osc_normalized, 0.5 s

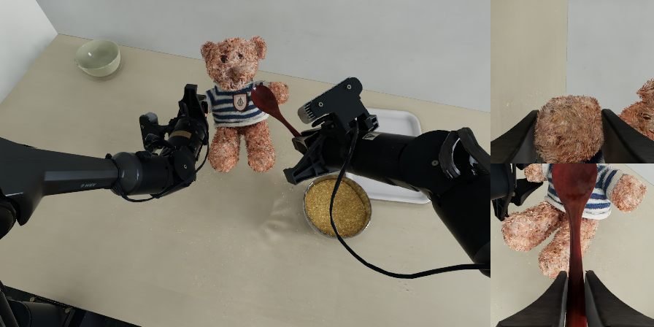R 370 -73 228, 46 55 -70, 76 -65 -1, 12. L 463 151 130, 90 13 -41, 41 2 91, 42. Camera 101 -42 628, 45 11 -88, 25 -97 0

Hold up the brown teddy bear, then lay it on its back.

[0.000, 0.000, 0.000, 0.000, 0.000, 0.000, 1.00, 0.004, -0.006, -0.001, 0.004, -0.004, -0.005, 1.00]
